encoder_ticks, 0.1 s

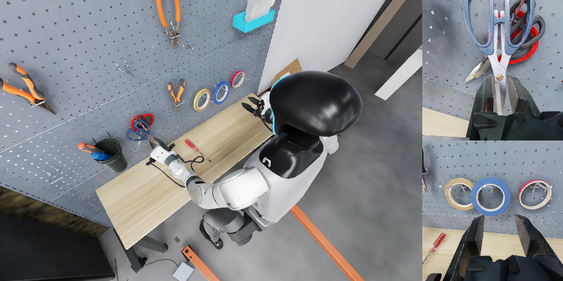R joints 5 -35 4 -9 36 -9 4, 315 -217 219, 98 17 -2, 17 -98 0, 42. L joints -34 18 -22 54 -57 -46 -8, 409 212 185, 98 12 15, 5 -92 38, 18. Camera -74 287 835, 44 -34 -83, -61 -79 0
2106,1645,2089,1942,2453,1948,2096,42,1665,2255,1801,2661,1401,1523,1961,18

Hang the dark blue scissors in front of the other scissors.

2106,1645,2089,1942,2453,1948,2096,42,1665,2256,1797,2648,1403,1530,1970,0
